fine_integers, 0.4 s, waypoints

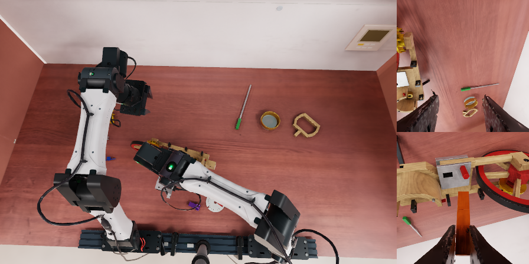R 267 105 172, 48 5 -87, 24 95 19, 14. L 418 201 254, 27 -29 -92, 94 -14 32, 43. Camera 47 17 934, 38 2 -93, 4 -100 -1
26687,10460,17193,3810,26156,1679,1353,41784,20100,25387,21049,17448,327,4321

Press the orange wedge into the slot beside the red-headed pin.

26738,9556,14162,3727,26497,606,0,41791,20117,25391,21030,17454,348,4338
